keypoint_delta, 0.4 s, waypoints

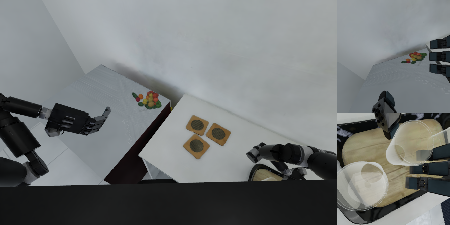R 685 938 141, -12 98 17, 4 -16 99, 35, tips -110 -54 138, -121 -124 124, -86 -132 129, -54 -138 121. L -438 590 422, -32 32 89, 95 9 31, 114, tips -112 41 144, -161 174 130, -136 197 129, -110 216 121. Base. Camera 1021, 0 81 59, 100 0 0

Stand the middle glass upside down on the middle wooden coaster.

R500498500500500504499502495t500498499i499499499m499499500r501501500 L500500500499500501499500501t500500500m501499500 B500500500
